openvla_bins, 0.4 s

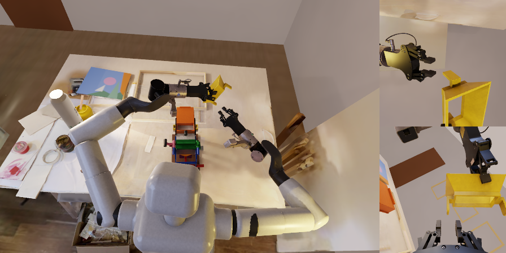R 157 -70 1095, -65 -75 15, 50 -57 -66, 24. L 106 -151 1013, 93 -3 36, -23 -82 53, 4. Camera 1152, 3 -57 -82

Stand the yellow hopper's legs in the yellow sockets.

128 128 128 128 128 128 90 108 165 88 145 86 178 0
